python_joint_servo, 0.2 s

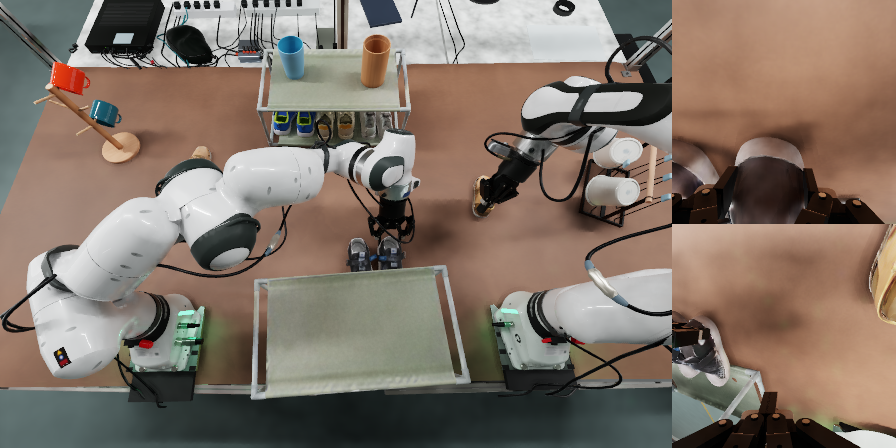R joints 11 -7 -5 -148 28 110 -14, 284 -387 160, -48 38 -79, -5 -91 -41, 0. L joints -60 60 -3 -64 -28 104 -50, 222 -140 36, -56 -2 -83, 1 -100 2, 57. Camera -50 18 932, 35 1 -94, -1 -100 -1
right.servo_j([0.193, -0.118, -0.087, -2.583, 0.485, 1.912, -0.242])
right.gripper.move(0.000)
left.servo_j([-1.043, 1.056, -0.053, -1.111, -0.493, 1.823, -0.869])
left.gripper.move(0.057)

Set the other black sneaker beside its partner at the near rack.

left.servo_j([-1.037, 1.057, -0.059, -1.115, -0.489, 1.816, -0.840])
left.gripper.move(0.018)
